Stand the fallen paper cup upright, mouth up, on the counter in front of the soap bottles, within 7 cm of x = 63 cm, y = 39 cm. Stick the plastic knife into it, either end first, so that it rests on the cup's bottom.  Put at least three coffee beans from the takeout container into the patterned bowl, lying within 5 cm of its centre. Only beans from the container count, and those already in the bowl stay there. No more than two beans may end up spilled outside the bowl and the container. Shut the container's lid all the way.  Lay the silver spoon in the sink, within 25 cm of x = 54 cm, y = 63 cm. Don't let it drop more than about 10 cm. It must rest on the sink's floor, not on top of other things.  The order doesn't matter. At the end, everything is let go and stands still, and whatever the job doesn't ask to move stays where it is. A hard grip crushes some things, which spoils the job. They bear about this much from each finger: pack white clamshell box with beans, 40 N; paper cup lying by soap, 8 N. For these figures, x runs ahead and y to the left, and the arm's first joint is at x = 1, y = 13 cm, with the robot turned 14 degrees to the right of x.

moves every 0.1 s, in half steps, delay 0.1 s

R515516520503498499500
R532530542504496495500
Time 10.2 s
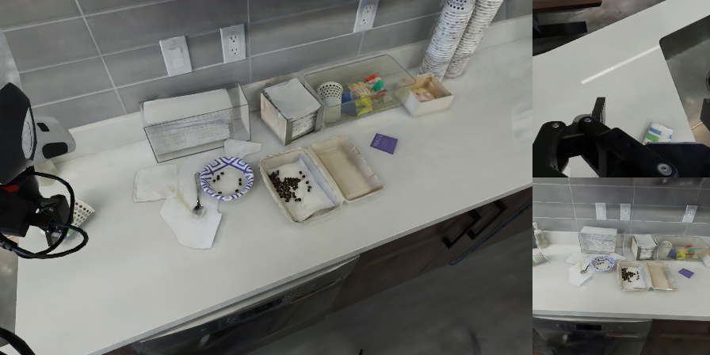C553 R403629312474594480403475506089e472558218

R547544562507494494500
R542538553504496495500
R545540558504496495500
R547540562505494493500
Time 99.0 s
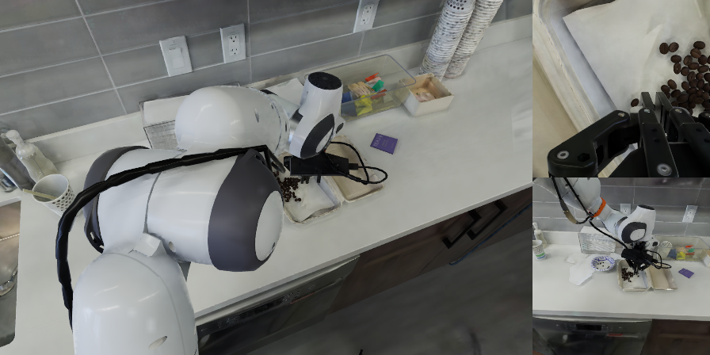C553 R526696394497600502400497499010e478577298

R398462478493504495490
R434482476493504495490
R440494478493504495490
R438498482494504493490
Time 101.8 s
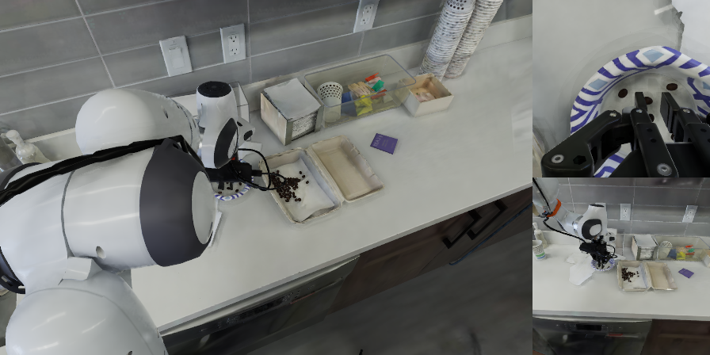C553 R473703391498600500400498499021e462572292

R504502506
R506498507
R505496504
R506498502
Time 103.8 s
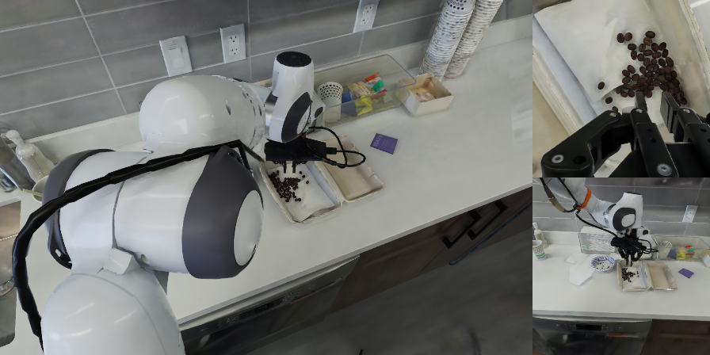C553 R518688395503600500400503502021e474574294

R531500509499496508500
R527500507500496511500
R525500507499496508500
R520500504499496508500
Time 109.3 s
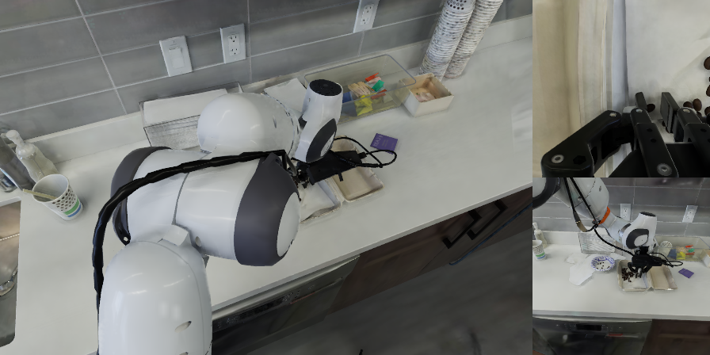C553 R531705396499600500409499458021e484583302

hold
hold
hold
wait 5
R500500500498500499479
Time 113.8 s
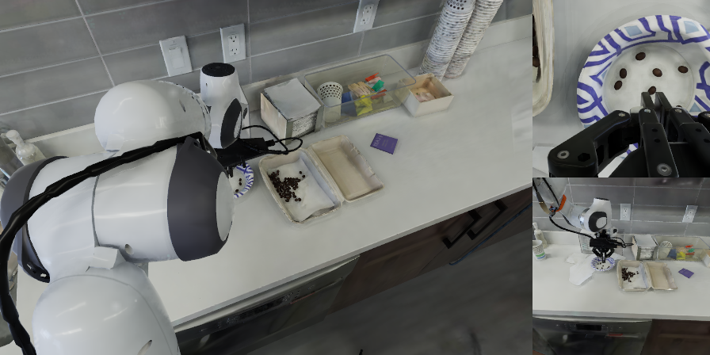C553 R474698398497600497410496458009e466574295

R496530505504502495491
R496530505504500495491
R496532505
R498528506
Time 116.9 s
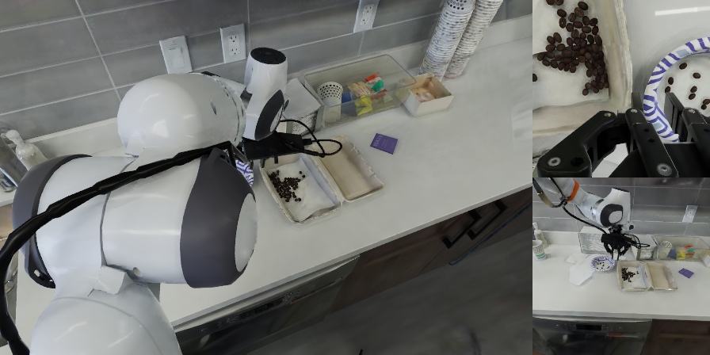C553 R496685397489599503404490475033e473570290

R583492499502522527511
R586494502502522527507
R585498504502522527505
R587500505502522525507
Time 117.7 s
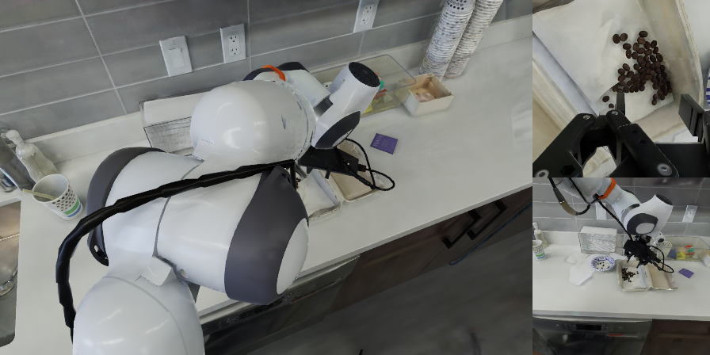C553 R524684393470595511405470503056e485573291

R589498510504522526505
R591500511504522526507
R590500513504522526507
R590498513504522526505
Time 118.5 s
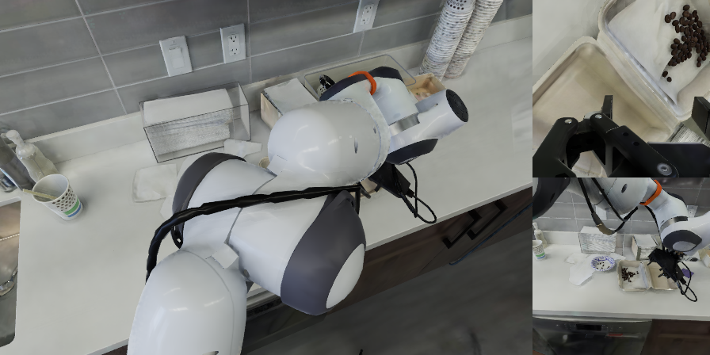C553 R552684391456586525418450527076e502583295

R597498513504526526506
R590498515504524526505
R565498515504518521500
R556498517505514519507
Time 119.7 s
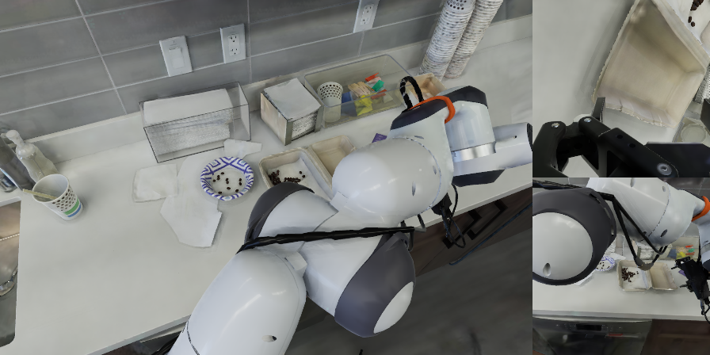C553 R578684390449577539437436544089e519600295

R518492510504504511500
R513492510504502511500
R507492509505502509500
R503492508505500509500
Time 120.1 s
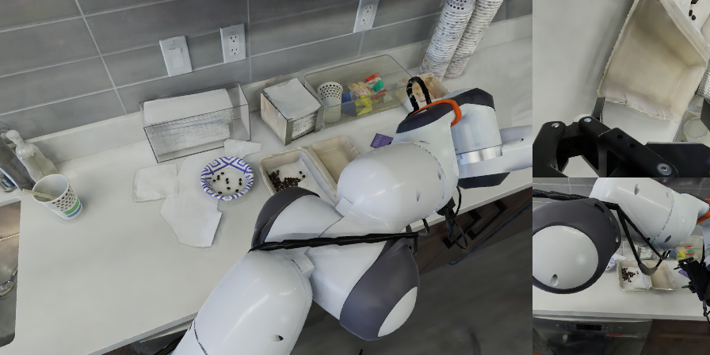C553 R580684391448576540439435546089e521602295

R501492509505500509500
R501490507505500509500
R499490506505500509500
R502494505504500506500
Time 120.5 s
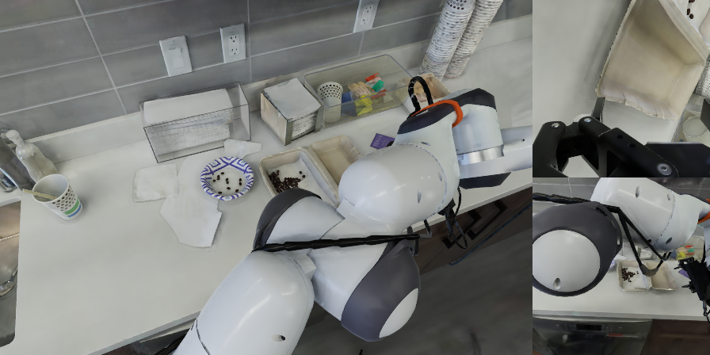C553 R580684391447575540440434545089e522603295

R503496503
hold
hold
hold
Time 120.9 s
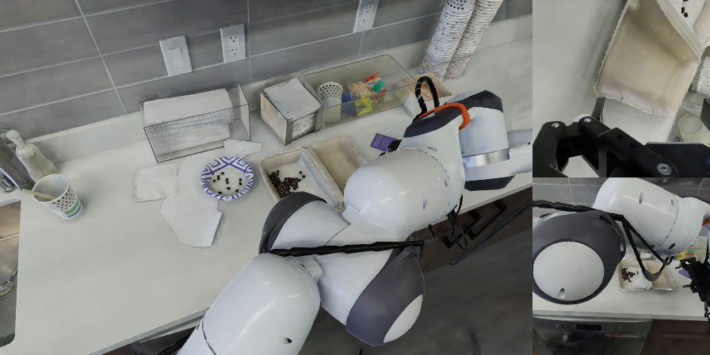C553 R580683391446573542442432544089e523605294

hold
hold
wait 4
R496524498506500507500
R496546500511500516500
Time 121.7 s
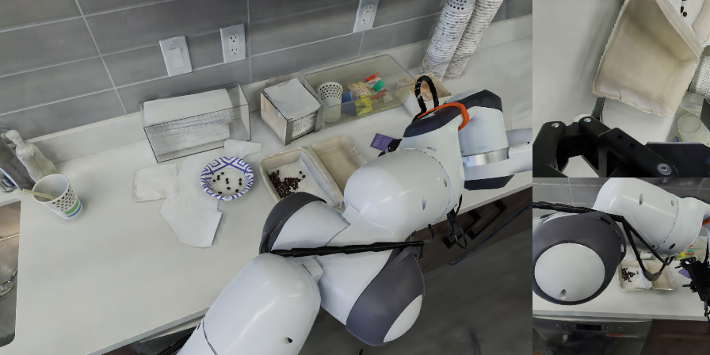C553 R580683392446573542442431544089e524605294

R494562499517500521500
R498568499519498521500
R502560501518498519500
R499542508516496513500
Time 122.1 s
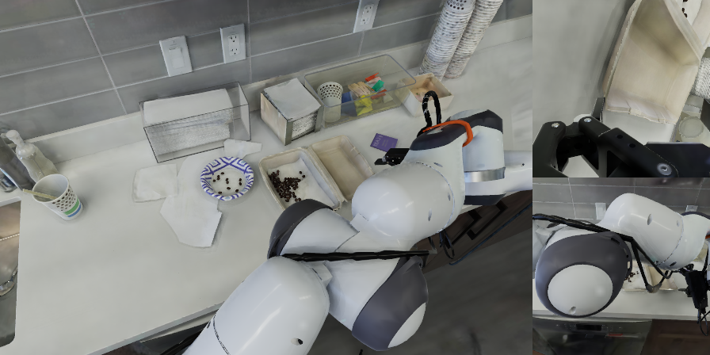C553 R578692392439565546450424541089e527610294

R496526514514496508500
R493514517511496505500
R493508517508496501500
R492504514506496501500
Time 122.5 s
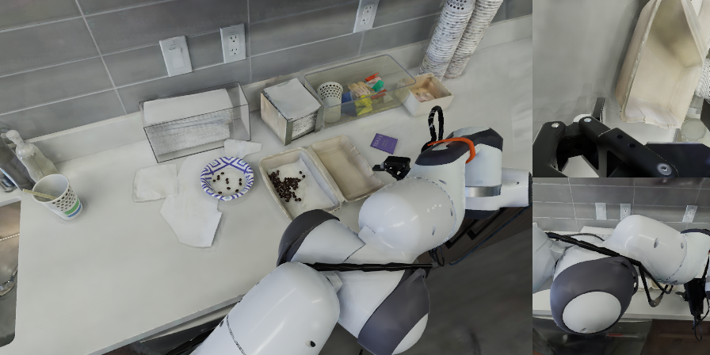C553 R577697393436560548454420538089e529616294

R490504513506498501500
R490504513504498500500
R491506511
R494506508
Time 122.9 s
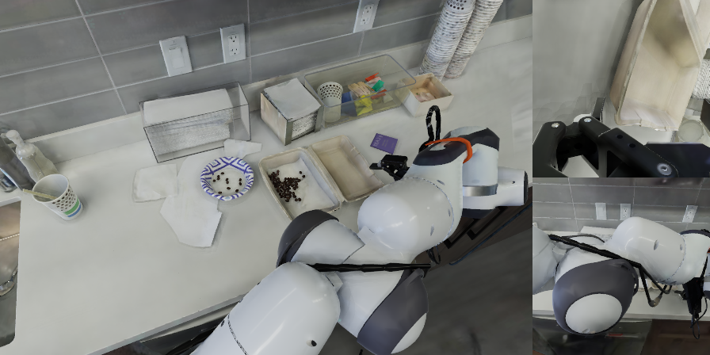C553 R576697394435558548455419537089e529617294

R497506507
R499504506
R500504504
R501504503
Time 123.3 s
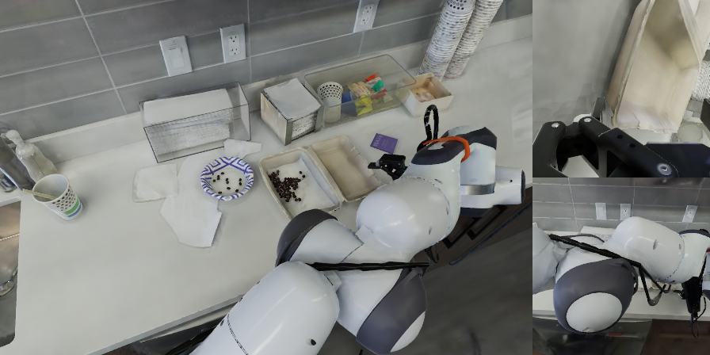C553 R575697395435558548455419537089e529617294

R503504503
R503504503
R504502502
hold
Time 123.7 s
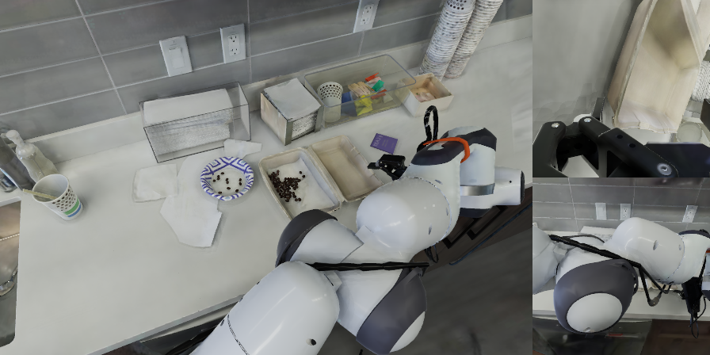C553 R575698395435558549454419536089e529617294

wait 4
R497490501
R497482503
R498470504
R501460503
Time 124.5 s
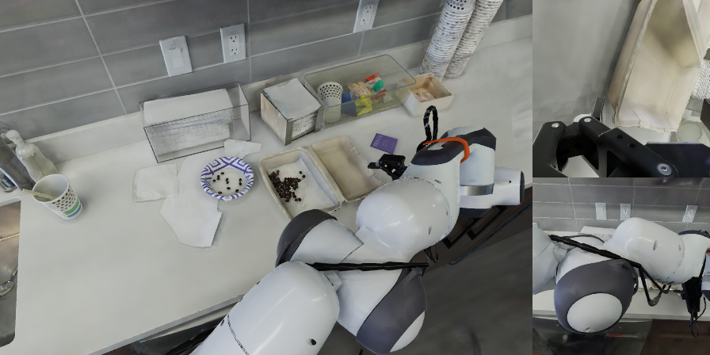C553 R575698396435558549454419535089e529617294

R500450500
R499444497
R496440494
R492436492
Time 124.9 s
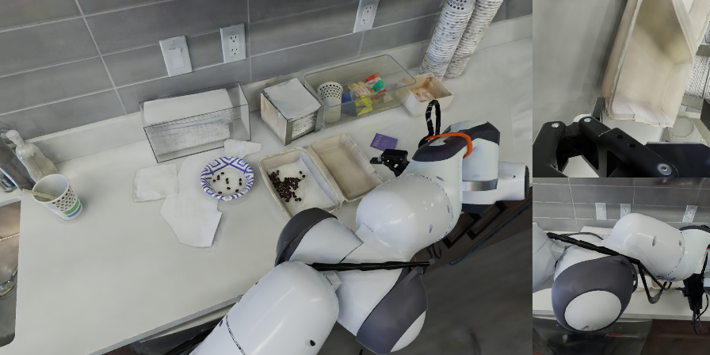C553 R576693397436558550452419534089e529616294

R486434487494500499500
R482432486492500499500
R474432480487500494500
R467432475483500493500
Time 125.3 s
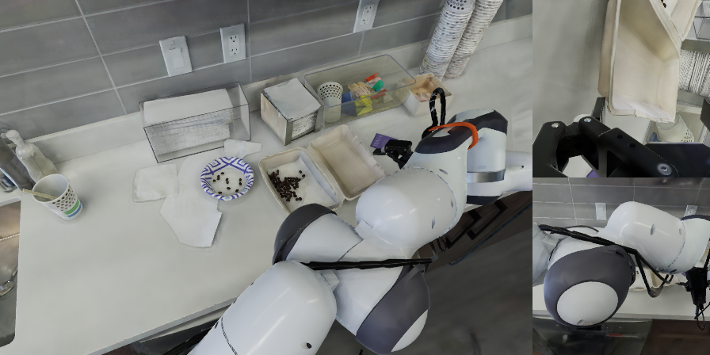C553 R576685398437559551452419533089e527611294

R461436468479500489500
R459440465478500486500
R456444461478500484500
R453446458478502484500
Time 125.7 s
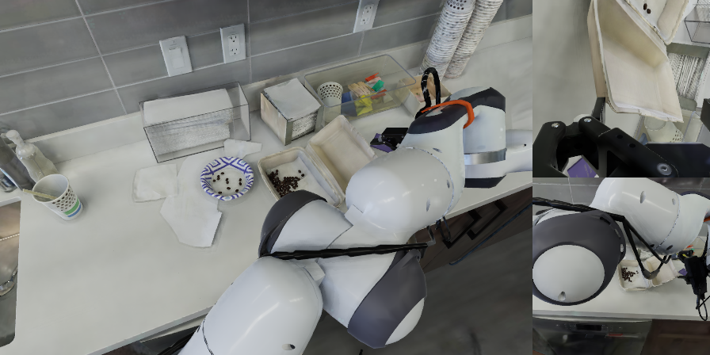C553 R573676398440564548447423536089e522602294

R450450455480502485500
R447452451481502488500
R458466456484502491500
R472480460487504494500
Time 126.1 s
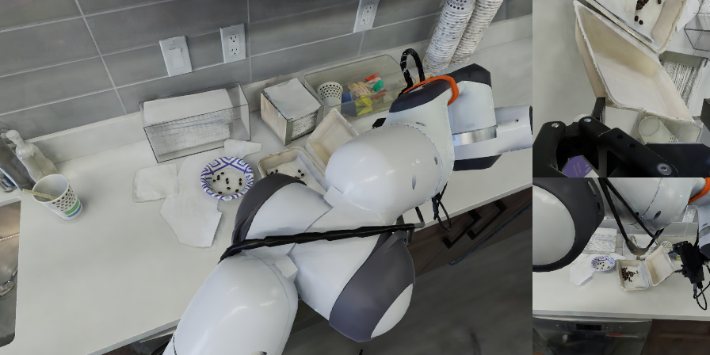C553 R567668397444570544442429540089e515592293

R485494465490504498500
R493502466490504498500
R496504470490502498500
R496502474492502499500
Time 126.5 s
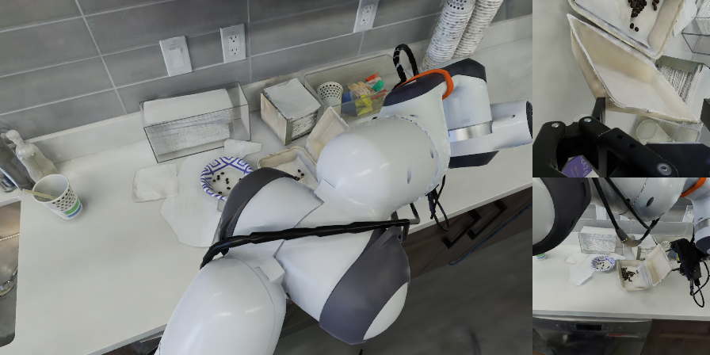C553 R565667395445571543442430541089e512587291

R495496481494502498500
R496494489
R496494494
hold
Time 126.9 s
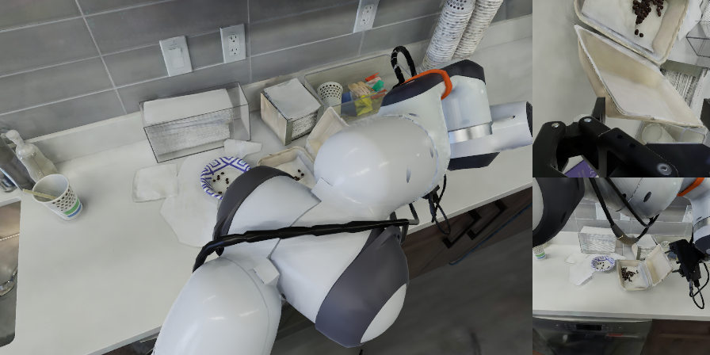C553 R564667392446573542442431544089e511585290

hold
R504504502
R504504502
R503504503
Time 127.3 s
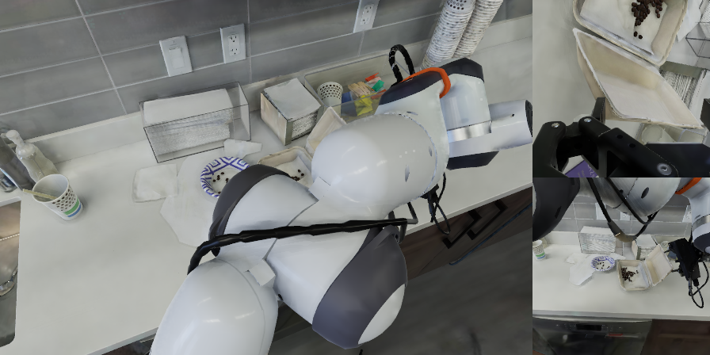C553 R564666391446573542442432544089e511585290

R503502503
R503502503
R503502503
R503502503
R503502503
R522516514
R542528524
R543540542500496500500
R535546556499494502500
R508544573498490504500
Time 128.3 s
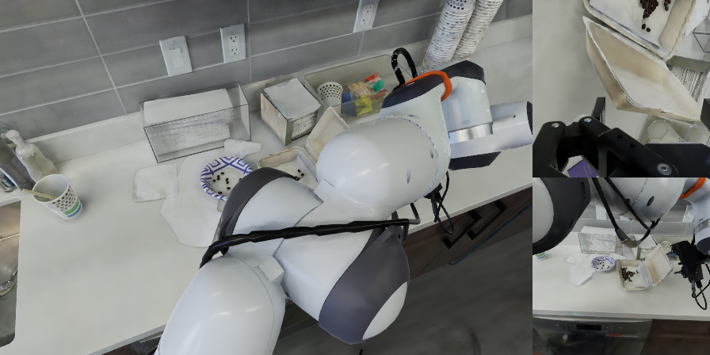C553 R568670394447574542441433544089e513589292

R486538583500486504500
R467528588500488504500
R457522586500492504500
R467512562500494504500
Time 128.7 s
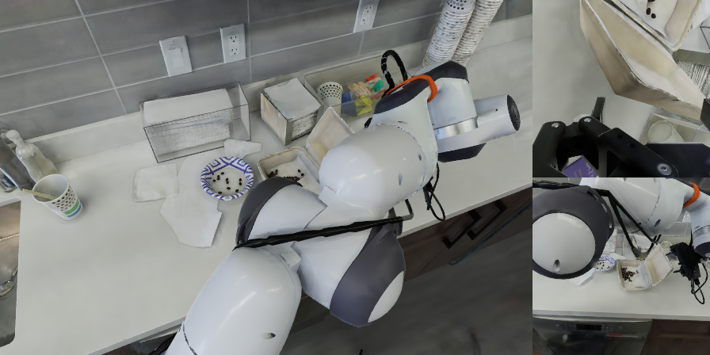C553 R566676405446574539439433542089e516600298

R459504559
R454500561
R465498546
R466486529497498501500
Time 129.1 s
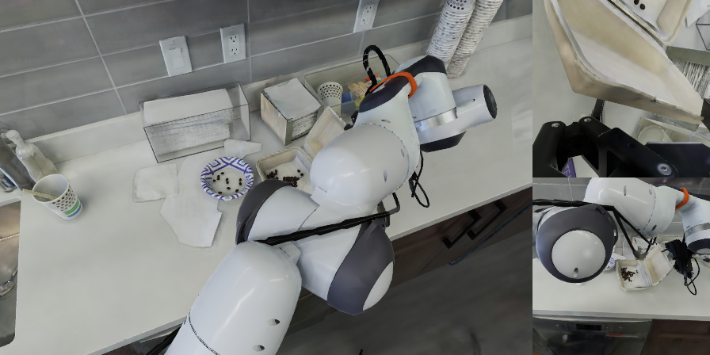C553 R559678413444574538438433540089e516605302

R471476512497496497500
R473464497496494494500
R471456487493494491500
R466452477491492490500
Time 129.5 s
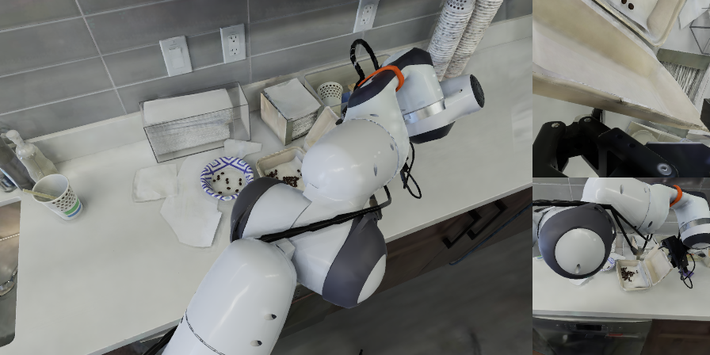C553 R554676416445575536436434539089e513605303

R459452469490490489500
R454456461488490488500
R451462457488490488500
R448466454488488488500
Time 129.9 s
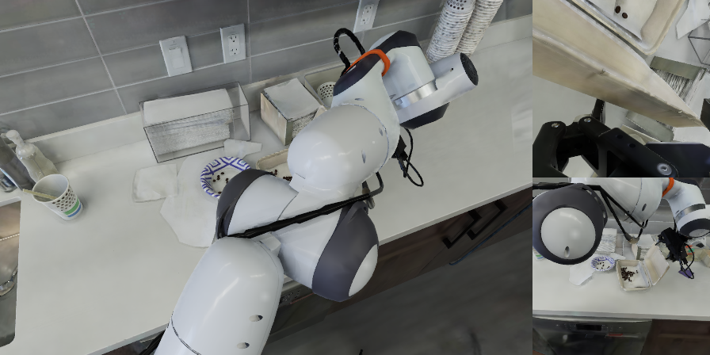C553 R550670415449580530429440538089e509599303

R446470453490488487500
R447474451490488487500
R445478450492490488500
R445482450493488486500
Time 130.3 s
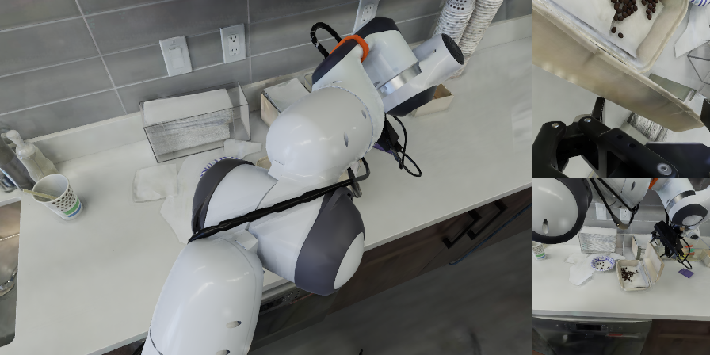C553 R543666411453585523423448537089e503591301

R443486450493488486500
R438494447494486484500
R432500445494484484500
R426514440493482480500
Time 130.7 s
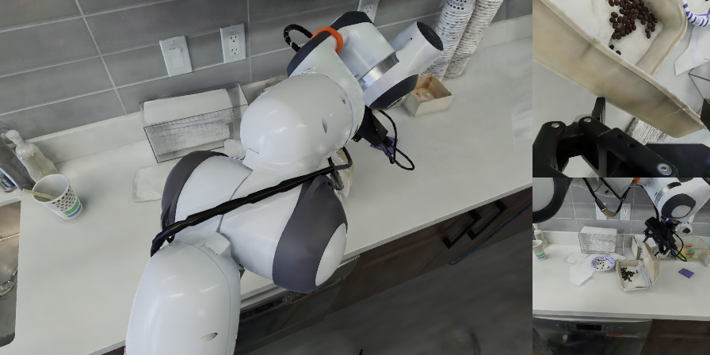C553 R536665407459590517417456535089e496584299

R421526436492480477500
R420538433492478477500
R419548430493476475500
R443536441496482483500
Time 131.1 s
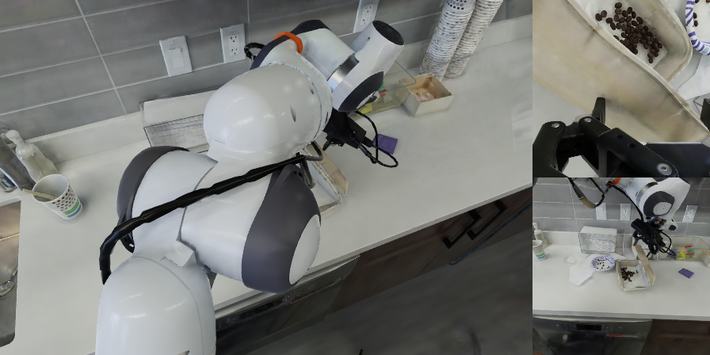C553 R526670402469595510410468529089e488577295

R452536445497484486500
R461534448498488488500
R473524456499490491500
R471522461500492496500
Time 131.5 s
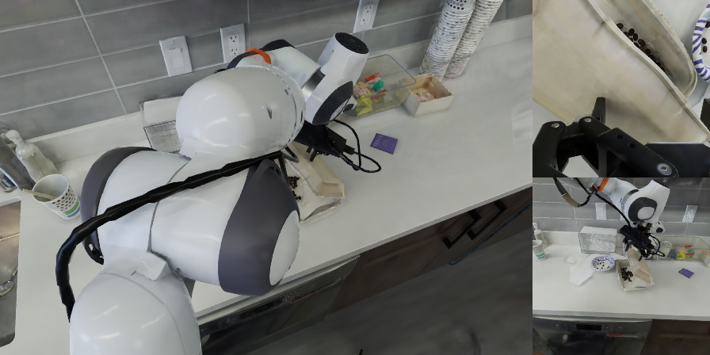C553 R519676397477597506406476523089e482573292

R471520466500494496500
R476516470499494497500
R474512474
R476508479
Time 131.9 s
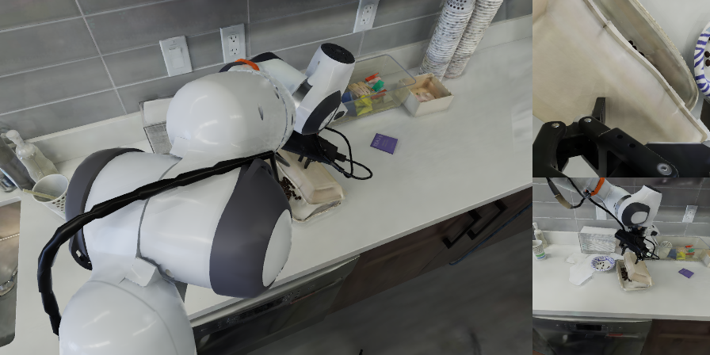C553 R515681395479598504405478521089e480572291

R478506480
R482502481
R486504483
R488506486
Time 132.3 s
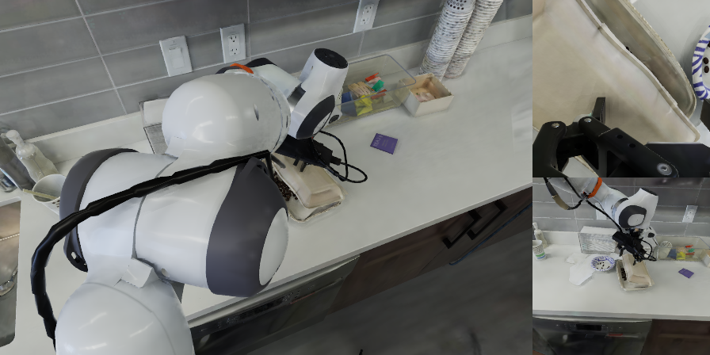C553 R513683394479598504405479521089e480572291

R492510488
R492506488
R492506488
R492504488
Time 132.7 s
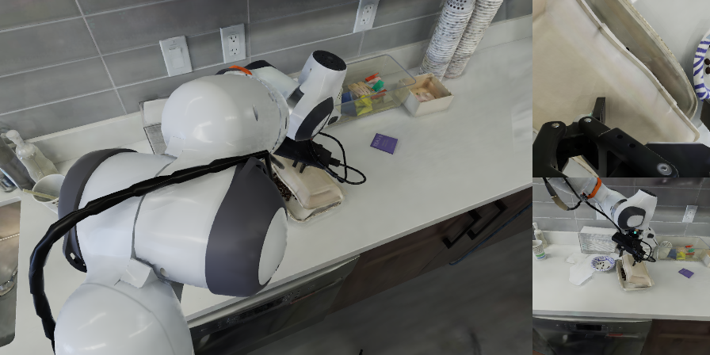C553 R513683394479598504404479521089e479571291

R492504488
R492504488
R492504488
R492504488
R492504488
R491504490
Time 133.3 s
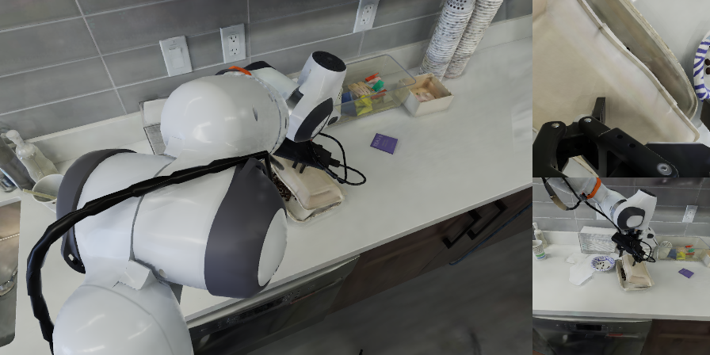C553 R513683393479598505404479520089e479571290

R492504492
R495506496
R496506498
R498506499
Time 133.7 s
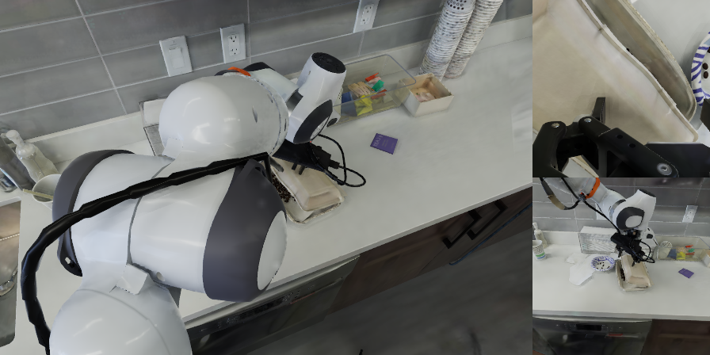C553 R512683392479598504404479520089e479570289

R497504501
R497504501
R497504501
R497504501
R497504501
R497504501
R497504501
R497504501
R497504501
R497504501
R497504501
R498480499
R498456499
R499428493
R499404487
R503378468
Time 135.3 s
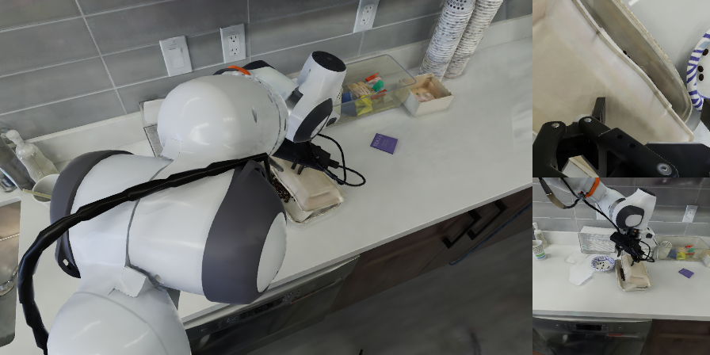C553 R511681391478597504404478519089e479569288

R506362450
R508358431
R507360418
R506396435
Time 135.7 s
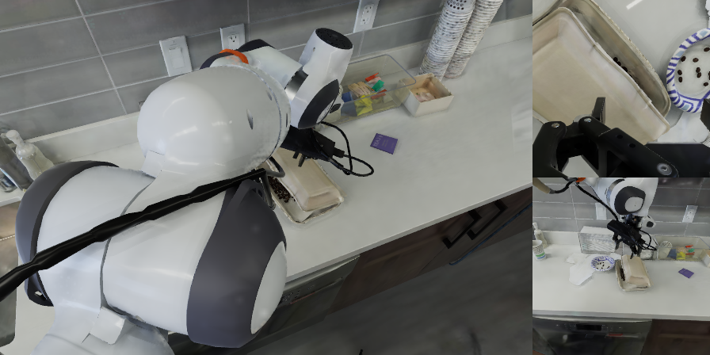C553 R510666385478597503404477518089e479564279

R505430459
R507462479
R509480493
R511484500500504496500
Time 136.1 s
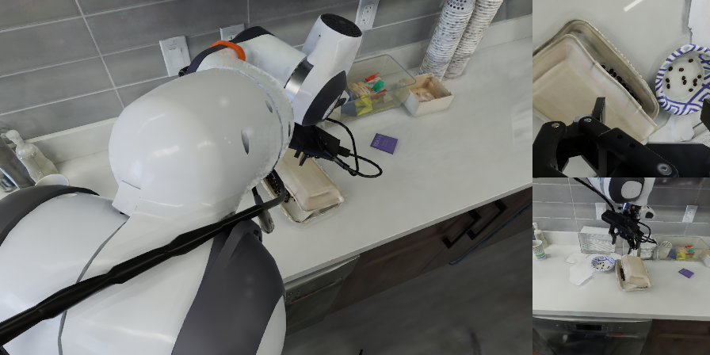C553 R510657378477597504405476518089e478560270

R514480504500504496500
R513480506
R510480507
R507484505
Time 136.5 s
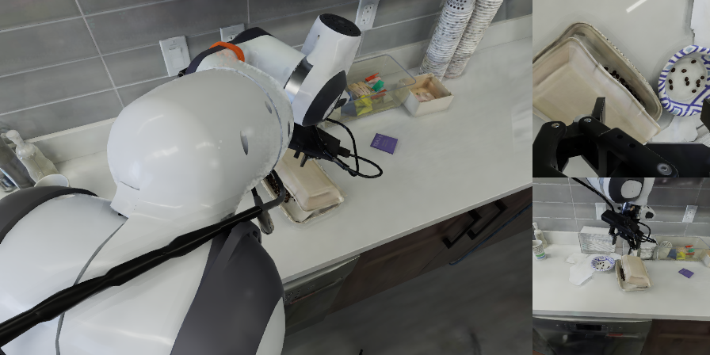C553 R511657378478598504404478519089e478560269

R503490503
hold
hold
hold
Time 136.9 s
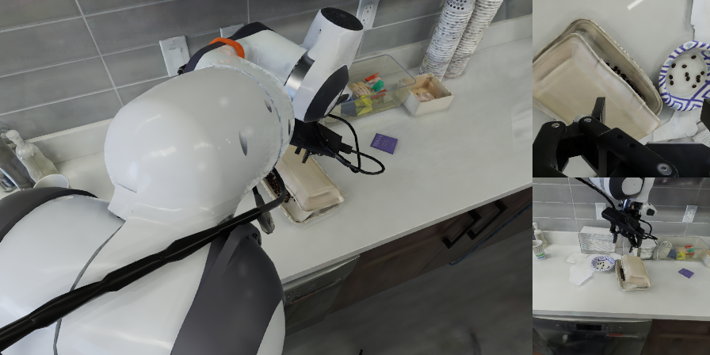C553 R511655379479598505404478520089e478559269

hold
hold
hold
hold
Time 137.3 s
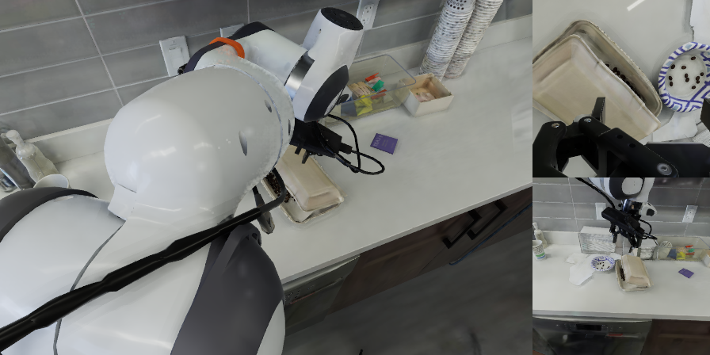C553 R511655378479598504404478520089e478559269

hold
hold
hold
hold
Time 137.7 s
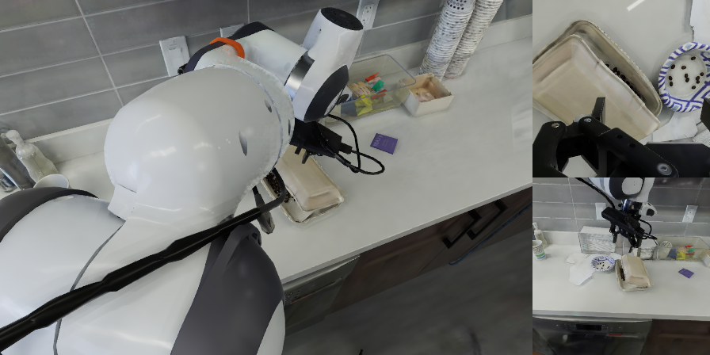C553 R511655378479598504404478520089e478559269

hold
hold
hold
hold
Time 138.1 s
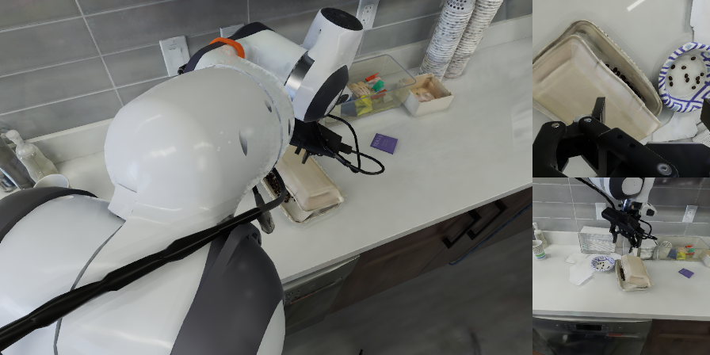C553 R511655378479598504404478520089e478559269

done
